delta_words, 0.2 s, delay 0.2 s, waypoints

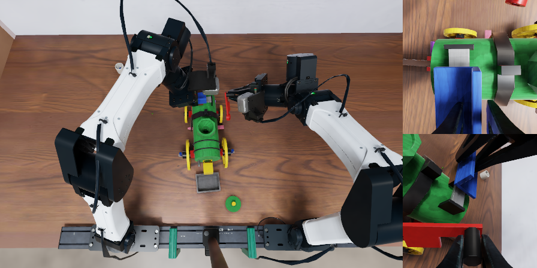R 88 586 325, -87 41 26, -14 -73 67, 11. L -23 601 317, 37 93 1, 6 -1 -100, 18. Camera 794, 0 94 34, 100 0 0

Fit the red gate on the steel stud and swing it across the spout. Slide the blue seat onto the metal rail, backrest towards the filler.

R right 0 tipaway 0 close 11 L left 24 up 2 tipaway 1 open 1
